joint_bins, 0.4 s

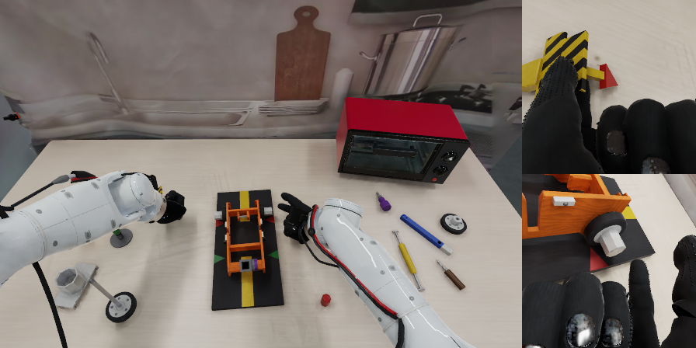R joints -70 -77 63 -74 73 38 -38, 569 -62 73, 86 50 11, -4 -14 99, 31, tips -9 -133 194, -1 -178 190, -4 -127 90, 6 -125 86, 10 -127 69. L joints 28 -54 3 -57 154 -22 31, 599 303 43, 71 62 -33, 18 -62 -76, 1, tips -9 154 183, -12 156 172, -11 134 94, -1 132 79, 10 126 67. Camera 93 -15 699, 68 1 -73, 0 -100 -2

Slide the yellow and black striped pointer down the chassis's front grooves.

128 128 128 128 128 128 128 97 128 128 128 128 128 128 128 128 128 128 128 128 128 128 128 126 143 106 111 94 123 140 0 128 128 128 128 128 128 128 128 128 128 128 128 128 128 128
